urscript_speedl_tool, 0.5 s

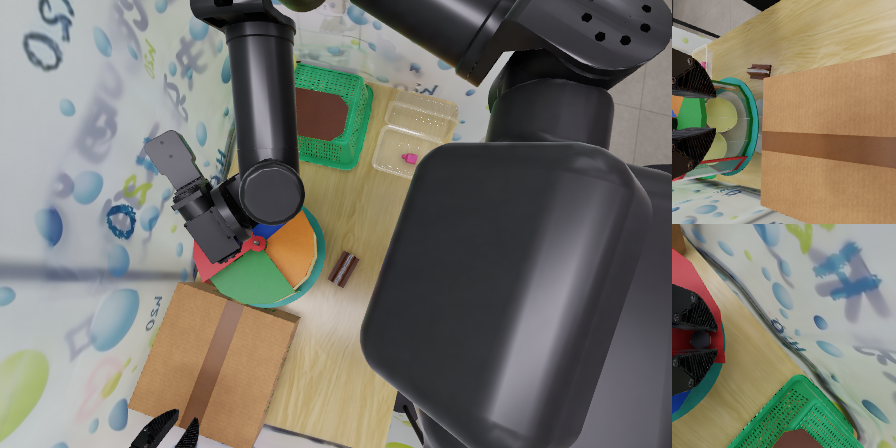R -215 660 150, -23 91 34, 85 1 53, 16. L -242 593 -224, 25 82 52, -93 6 35, 27. Camera 973, 0 99 16, 100 0 0

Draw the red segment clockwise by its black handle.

speedl(in_tool([0.000, 0.011, 0.000, -0.04, 0.01, 0.10]), a=5) # right
rq_move(228) # right
speedl(in_tool([0.000, 0.000, 0.000, 0.00, 0.00, 0.00]), a=5) # left
rq_move(188) # left
